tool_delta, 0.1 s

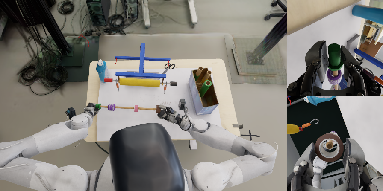R 103 1101 385, -82 20 54, 0 94 -35, 52. L -284 1104 406, 5 70 71, 3 -71 70, 22. Camera 1213, 1 92 40, 100 -1 0

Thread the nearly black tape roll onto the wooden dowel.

R487498512500500500459 L500500500500500500478
